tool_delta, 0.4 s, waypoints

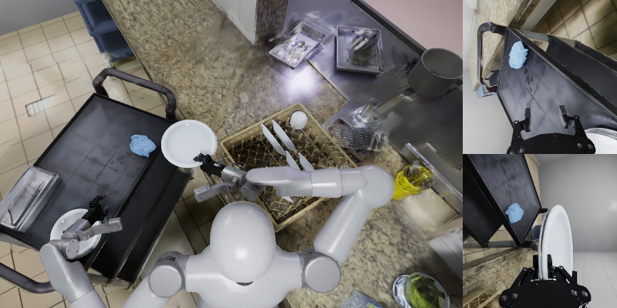R -124 935 471, -79 35 51, -16 -91 38, 12. L -515 1106 366, 14 59 80, 13 79 -60, 47. Camera 1308, 0 88 47, 100 0 0

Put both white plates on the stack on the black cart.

R499500499500500502488 L676360539516561545501
